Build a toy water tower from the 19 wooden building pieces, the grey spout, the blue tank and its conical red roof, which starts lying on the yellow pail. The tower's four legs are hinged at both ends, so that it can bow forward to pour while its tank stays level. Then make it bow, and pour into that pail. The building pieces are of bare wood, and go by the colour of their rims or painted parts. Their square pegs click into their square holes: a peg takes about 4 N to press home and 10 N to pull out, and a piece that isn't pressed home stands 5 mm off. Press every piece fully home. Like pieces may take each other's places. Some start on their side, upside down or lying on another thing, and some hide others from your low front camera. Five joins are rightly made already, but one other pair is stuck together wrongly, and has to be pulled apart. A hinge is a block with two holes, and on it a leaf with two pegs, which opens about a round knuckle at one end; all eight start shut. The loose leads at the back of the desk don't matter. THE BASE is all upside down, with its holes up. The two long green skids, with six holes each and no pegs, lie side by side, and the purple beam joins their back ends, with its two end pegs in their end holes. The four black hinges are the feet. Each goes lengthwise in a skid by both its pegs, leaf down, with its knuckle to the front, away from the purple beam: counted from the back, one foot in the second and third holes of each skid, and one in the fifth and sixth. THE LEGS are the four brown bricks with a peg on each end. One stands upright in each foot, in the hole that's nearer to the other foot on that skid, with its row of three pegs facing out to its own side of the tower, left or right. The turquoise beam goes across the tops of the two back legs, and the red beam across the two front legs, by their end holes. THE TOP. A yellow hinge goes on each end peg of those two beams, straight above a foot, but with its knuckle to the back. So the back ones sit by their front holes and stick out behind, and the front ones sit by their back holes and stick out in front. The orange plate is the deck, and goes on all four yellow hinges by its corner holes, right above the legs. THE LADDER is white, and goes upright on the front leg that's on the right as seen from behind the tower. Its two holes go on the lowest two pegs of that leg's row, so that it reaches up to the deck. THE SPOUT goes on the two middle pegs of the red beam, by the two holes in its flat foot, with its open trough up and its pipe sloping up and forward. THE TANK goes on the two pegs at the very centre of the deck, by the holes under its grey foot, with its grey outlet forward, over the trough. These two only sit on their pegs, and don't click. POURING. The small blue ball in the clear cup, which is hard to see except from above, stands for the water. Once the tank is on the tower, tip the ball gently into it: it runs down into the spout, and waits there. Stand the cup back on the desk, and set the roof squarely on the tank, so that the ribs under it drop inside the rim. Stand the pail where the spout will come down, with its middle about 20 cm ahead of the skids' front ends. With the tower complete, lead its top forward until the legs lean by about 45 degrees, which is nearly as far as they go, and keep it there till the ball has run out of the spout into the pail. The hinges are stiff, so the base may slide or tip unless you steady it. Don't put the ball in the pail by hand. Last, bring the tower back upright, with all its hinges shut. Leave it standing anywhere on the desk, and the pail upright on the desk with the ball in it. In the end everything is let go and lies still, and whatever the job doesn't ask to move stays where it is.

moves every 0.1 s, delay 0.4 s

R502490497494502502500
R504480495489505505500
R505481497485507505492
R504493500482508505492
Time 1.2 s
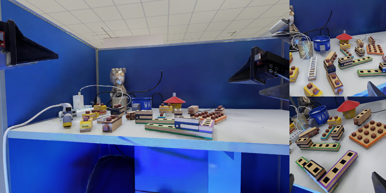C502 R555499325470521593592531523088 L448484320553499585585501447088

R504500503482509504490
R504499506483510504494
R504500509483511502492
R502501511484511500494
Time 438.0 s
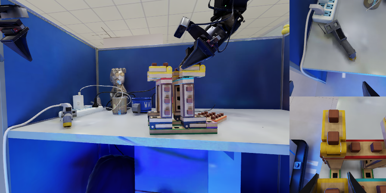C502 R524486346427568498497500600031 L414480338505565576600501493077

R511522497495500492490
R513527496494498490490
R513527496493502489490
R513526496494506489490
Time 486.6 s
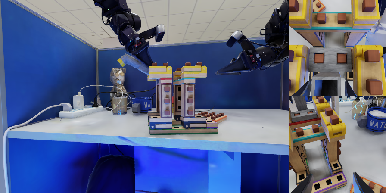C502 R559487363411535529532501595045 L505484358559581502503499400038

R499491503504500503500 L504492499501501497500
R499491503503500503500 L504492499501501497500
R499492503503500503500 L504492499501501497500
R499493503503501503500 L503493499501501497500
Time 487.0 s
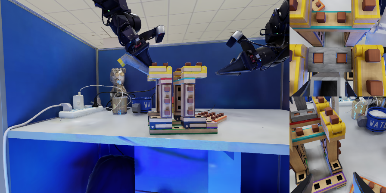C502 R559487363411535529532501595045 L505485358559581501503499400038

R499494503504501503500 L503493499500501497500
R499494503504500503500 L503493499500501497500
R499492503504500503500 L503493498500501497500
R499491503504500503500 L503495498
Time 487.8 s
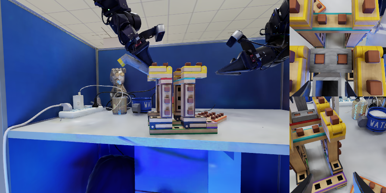C502 R559487363411535529532501595045 L506484358559580502503500400038

R499492503504500503500 L503495498
R499492503504500503500 L503496499
R499492503503501503500 L502497500
R499492503503501503500 L501497500
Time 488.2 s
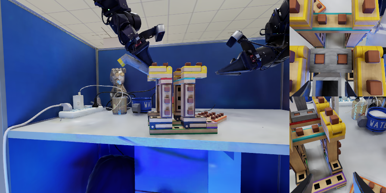C502 R559487363411535529532501595045 L506484358560580501503500400038

R499492504504500503500 L501497500
R499492503504500503500 L501498500
R499492503504500503500 L501497500
R499493503504500503500 L501497500
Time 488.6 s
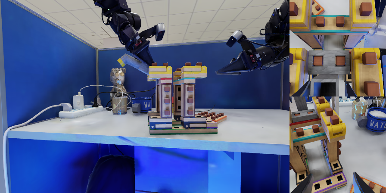C502 R559487363411535529532501595045 L506484358561580501503499400038

R499493503503501503500 L501497500
R499493503503501503500 L501497500
R499493503504500503500 L501497500
R499492503504500503500 L501497500
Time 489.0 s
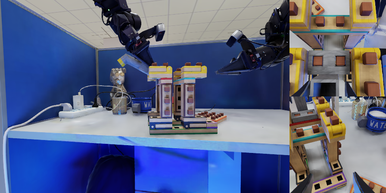C502 R559486363411535529531501595045 L506484358561580501503499400038

R499492503504500503500 L501497500
R499492504504501503500 L500498500
R499492504504501503500
R499492503504500503500
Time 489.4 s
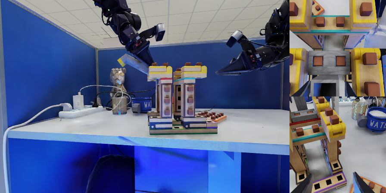C502 R559487363411535529532501595045 L506484358561579501503499400038

R499491503504500503500
R499491503503500503500
R499492503503501503500
R499493503504501503500
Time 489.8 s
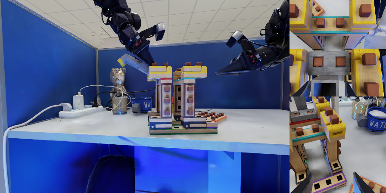C502 R559487363411535529532501595045 L506483358561579501502499400038

R499493503504500503500
R499492503504500503500
R499492503504500503500
R499492504504500503500
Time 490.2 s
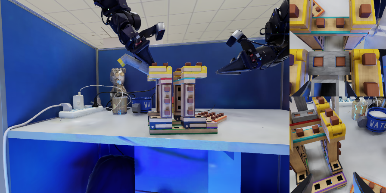C502 R559487363411535529532501595045 L506483358561579501503499400038

R499492504503501503500
R499493503503501503500
R499493503504500503500
R499492503504500503500
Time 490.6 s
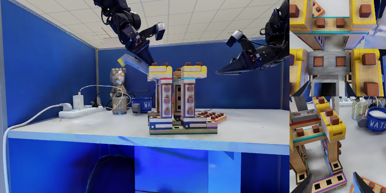C502 R559486363411535529531501595045 L506483358561579501503499400038

R499492503504500503500
R499493503504500503500
R499492503504501503500
R510498504500504498500 L495493500
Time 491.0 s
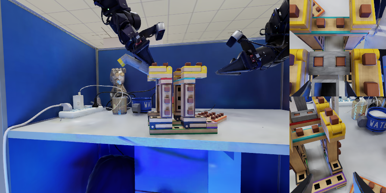C502 R559486363411535529532501595045 L506483358561579501503499400038

R521503505498508494500 L489485500
R522516509496510490507 L482477498
R517526513496511490507 L477473498
R511525513497509492500 L480478497
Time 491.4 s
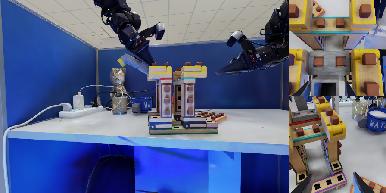C502 R559487363411535529532501595045 L506483358561579501503499400038

R510523516499510493500 L479484505499498495500
R511524519500511493500 L477489513498496490500
R510519519501510494500 L481487516500496489500
R509519522501512494505 L481488519502496487500
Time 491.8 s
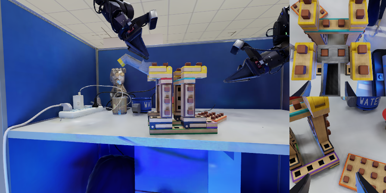C502 R568497365422550537545505589051 L499471359563578504504502400038

R508522525501514495505 L481493519501496484500
R506516521502511496500 L486495516501497487500
R502515525504510498500 L484496516503496487500
R496518529504510499500 L482498513502497486500
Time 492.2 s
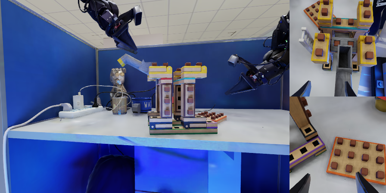C502 R571506369431558543555504583052 L491468363570571506510499400038

R496518529504509498500 L481498514503497486500
R496506519504505499500 L476501512504497485500
R499497511504502500500 L475503508504498485500
R501494506504500501500 L478502506504498486500
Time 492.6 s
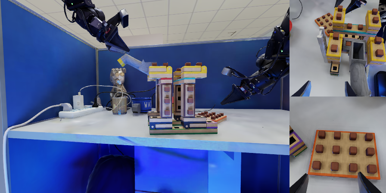C502 R572517377442563552568502573056 L483467369583555511515498401038

R501495505504499501500 L486506504504499489500
R500495505504499501500 L492508501503500492500
R499494505504499501500 L496509500502501494500
R499493505504499501500 L496507500502501496500
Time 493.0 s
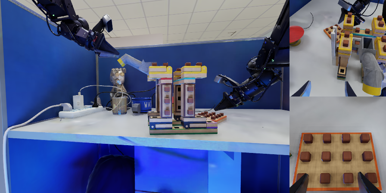C502 R570520381445564555571501570056 L473469373590540517520498402038

R499494505504499501500 L496505500502500496500
R499494505504499501500 L496505500502500497500
R499494505504499501500 L497505500502500497500
R499494504504499501500 L497506500501500497500
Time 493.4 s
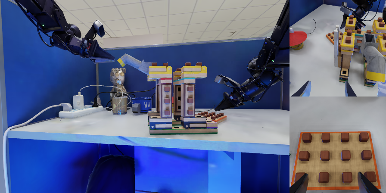C502 R570520381446564555571501570056 L471473373593532518519499402038

R499494504504499501500 L497506500501500497500
R498495503503499501500 L498503500
R498495503
R498495502
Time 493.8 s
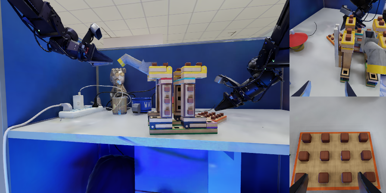C502 R570520381446563556572500570056 L469475372594528519520500402038

R498495502
R498495502
R499494503
R499494503
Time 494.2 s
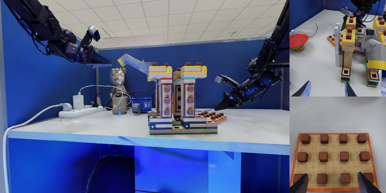C502 R570520381446563556572500570056 L469476372594526519520501402038

R498495502
R498495502
R498495502
R498495502
R498495502
R499496502
R499496502
R499496501
R499496501
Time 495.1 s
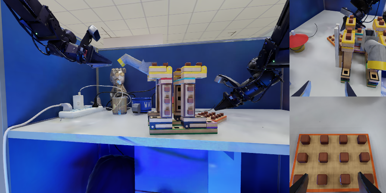C502 R570520381446562556571500570056 L469476372595526519520501402038

R499496502
R499496502
R499496501
R499497501
R499496502
R499496502
R499497501
R499497501
R499497501
R494502507
R490507512
R490510513
R491509511
R495507510
R497507509500501500500
R498506508
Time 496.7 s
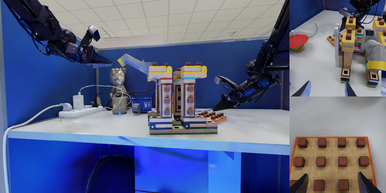C502 R568522384444561556571500570056 L469476372595526519520501402038

R499504506
R499503506
R498504507
R498505507
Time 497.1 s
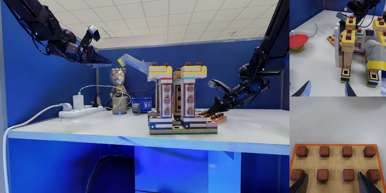C502 R565524386443561556571501571056 L469476372595526519520501402038

R498504505
R501502504
R502501503
R502501503
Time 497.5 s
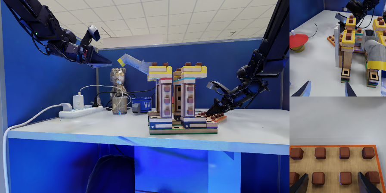C502 R564526388444561556571501570056 L469476372595526519520501402038

R501501502
R501501502
R502501502
R502501502
R502501502
R502501502
R501501502
R501501502
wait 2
R501500501500501499475
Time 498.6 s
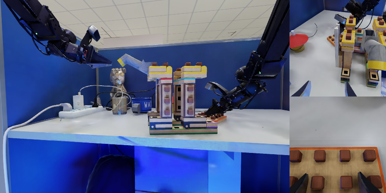C502 R564526388444561556571501570056 L469476372595526519520501402038

R501500501500501499475
R501500501500501499486
R501500501500501499486
R501501501500500499486
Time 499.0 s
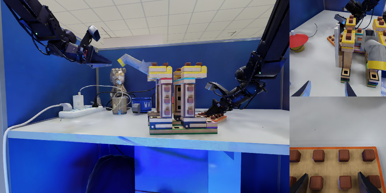C502 R564526389444561556571500570050 L469476372595526519520501402038

R501493500
R501486500
R500480500
R499475501
R499481500
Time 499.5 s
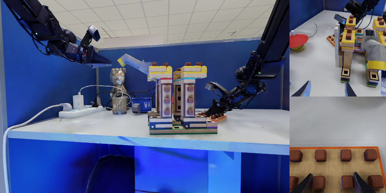C502 R564526389445561556572501570046 L469476372595526519520501402038

R499490500
R499496500
R500495500
R500495501
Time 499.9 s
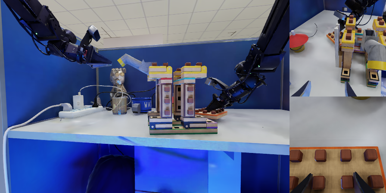C502 R564521389445562556572501569046 L469476372595526519520501402038

R499495501
R499495501
R499495501
R499495501
R499495501
R499495501
R499496501
R499498500
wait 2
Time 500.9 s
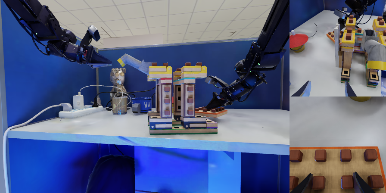C502 R564520389445562556572501569046 L469476372595526519520501402038

R502476499
R504452498501499501490
R505438501502496501490
R505439502501493502490
R503446499499489502490
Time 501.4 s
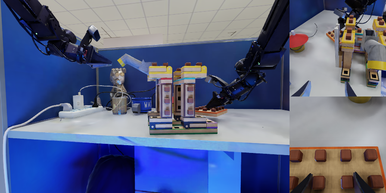C502 R564518388445562556572501569046 L469476372595526519520501402038

R499447497498486502490
R486452489498482503490
R476456482497480504490
R464463475498479504490
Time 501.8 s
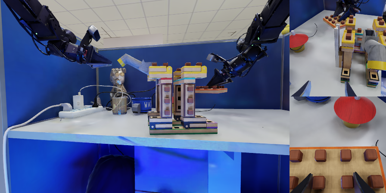C502 R567491392442559555567497574046 L469476372595526519520501402038

R456469470498479504490
R455479470498481503490
R462487473497485503490
R467492476497487502490
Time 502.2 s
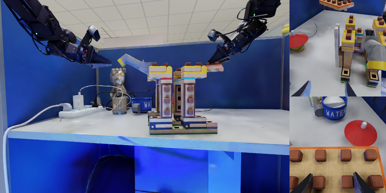C502 R563473390432558544553496585046 L469476372595526519520501402038

R479494484498491502490
R478496483498492502490
R473498480498490502490
R469496475498489501490
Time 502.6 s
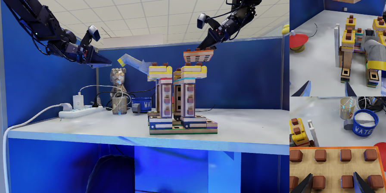C502 R546464379423558526530497595046 L469476372595526519520501402038

R476495480499492502490
R479500480498492501490
R476505478498491500490
R474506476498490499490
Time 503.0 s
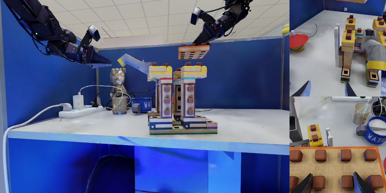C502 R539463374421558519521498598046 L469476372595526519520501402038

R479504482499492499490
R487510489499495499490
R492516492498497499490
R493516494499497499490
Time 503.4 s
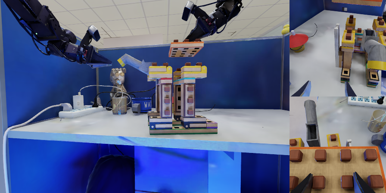C502 R528463364419559507508499600046 L469476372595526519520501402038

R493513495
R494510496499497500490
R496508497
R496509496
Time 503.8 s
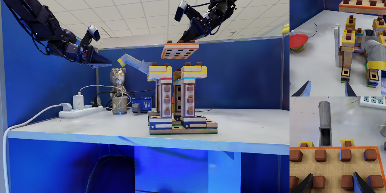C502 R524467361420560502503500600046 L469476372595526519520501402038

R495510496498498499490
R496507496
R496507496
R498505498
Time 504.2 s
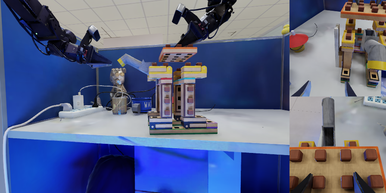C502 R522469360420560501500499600046 L469476372595526519520501402038

R499503499
R500501498
R500501498
R500502498
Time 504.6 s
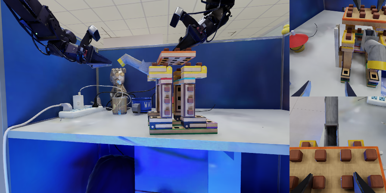C502 R520472359421561499499499600046 L469476372595526519520501402038

R500502498
R500502498
R500502498
R500502498
R500501498
R500501498
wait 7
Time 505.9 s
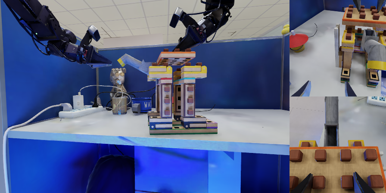C502 R520472359421561499498499600046 L469476372595526519520501402038

R500503500
R499506499499499500490
R498507500
R498507500
R499505501
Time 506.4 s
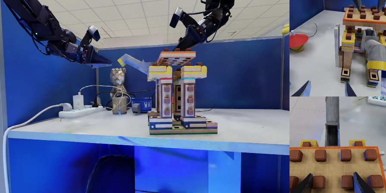C502 R520473358421561499498500600046 L469476372595526519520501402038

hold
hold
hold
hold
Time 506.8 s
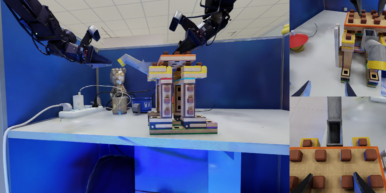C502 R520475358421561497498502600046 L469476372595526519520501402038

R500500501502500500490
R500501500
R500502501
R500502501
R500502501
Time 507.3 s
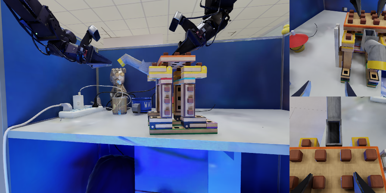C502 R520475358421561498498501600046 L469476372595526519520501402038

R500503500
R500503500
R500502501
R501501501
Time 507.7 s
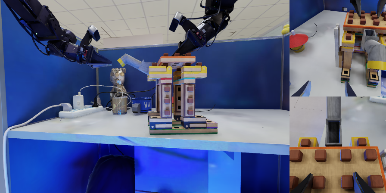C502 R520476358421561498498500600046 L469476372595526519520501402038

hold
hold
R500503501
R501505501499500499490
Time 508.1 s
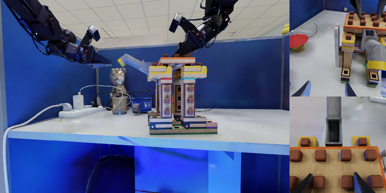C502 R520476358421561498498500600046 L469476372595526519520501402038

R503512500497500497490
R506519500496501494490
R509526499494501491490
R512534499493501488490
R512536499493501488490
R513538498493501486490
R515542498493501484490
